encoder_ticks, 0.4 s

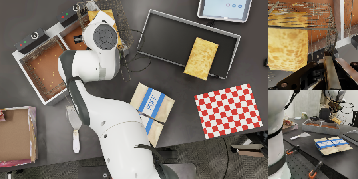R joints -3 39 22 -85 9 148 -11, 787 240 265, 36 40 -84, -32 90 29, 5. Camera 451 -1 1072, 13 5 -99, 1 -100 -5
2009,2487,2296,1076,2150,3737,1921,5

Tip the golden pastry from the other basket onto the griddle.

1870,2446,2374,1053,2317,3683,1897,0
